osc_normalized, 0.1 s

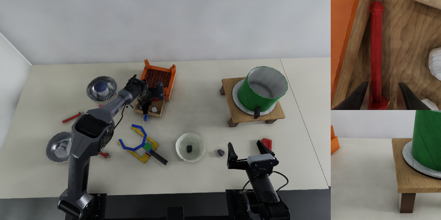R 178 -287 187, 96 6 -28, 6 -100 -1, 100. L 457 81 40, 26 -8 -96, -97 -5 -26, 24. Camera -1 -2 857, 44 0 -90, -2 -100 -1

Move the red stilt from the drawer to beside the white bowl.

[0.000, 0.000, 0.000, 0.000, 0.000, 0.000, -1.00, 0.005, -0.001, -0.017, 0.000, 0.000, 0.000, 0.53]
